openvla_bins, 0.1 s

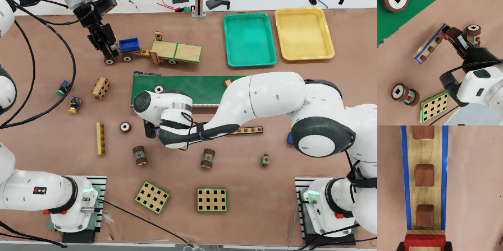R -39 5 1002, 28 22 93, -20 -94 29, 31. L -280 -256 816, 40 81 43, 69 4 -72, 53. Camera 1024, -4 -31 -95

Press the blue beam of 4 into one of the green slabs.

128 124 119 143 120 127 0 145 139 133 116 146 136 155
